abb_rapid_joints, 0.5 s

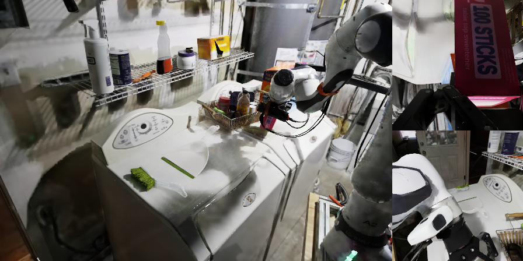R joints -31 5 -23 -131 -90 160 125, 361 -522 186, 9 -74 -67, 99 -3 17, 57. Camera 255 665 673, 36 -79 -50, -90 -43 4
MoveAbsJ [-31.3,4.8,-23.1,-130.8,-89.7,159.8,125.4], vmax, fine, tool0;
g_MoveTo 57.3;

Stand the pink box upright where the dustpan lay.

MoveAbsJ [-24.2,-0.8,-16.2,-136.0,-78.3,144.7,119.2], vmax, fine, tool0;
g_MoveTo 16.7;
